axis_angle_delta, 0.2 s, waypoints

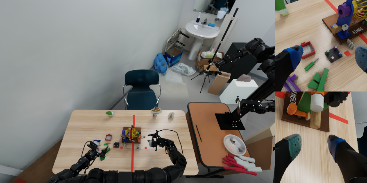R 341 -151 114, 45 75 -49, 77 -4 64, 35. L 271 206 194, 76 -47 -44, -53 -85 0, 74. Camera -68 -62 1273, 62 0 -78, -1 -100 -1

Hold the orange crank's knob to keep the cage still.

right position: 0.0 0.0 0.0; gripper: 3.5
left position: 0.0 0.0 0.0; rotation: 0.40 0.44 -0.80 0.1; gripper: 7.5
